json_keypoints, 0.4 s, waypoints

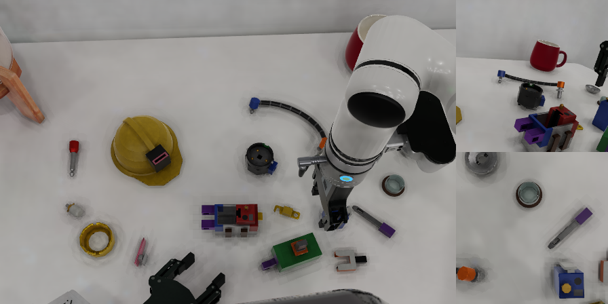R 318 -143 95, 0 0 -100, -100 -1 0, 43. L 253 40 50, 62 -71 -34, -66 -70 26, 51. Camera 98 21 775, 43 -5 -90, -12 -99 0
{"right": {"points": [317.7, -143.7, 215.0, 349.3, -143.0, 95.1, 286.6, -143.7, 95.0]}, "left": {"points": [179.0, 125.3, 89.9, 229.8, 15.2, 58.8, 277.1, 65.5, 40.3]}}

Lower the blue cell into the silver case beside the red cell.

{"right": {"points": [319.6, -174.1, 190.0, 351.4, -173.7, 70.1, 288.4, -174.2, 69.9]}, "left": {"points": [178.8, 125.0, 89.9, 229.5, 14.7, 58.8, 277.2, 65.5, 40.2]}}
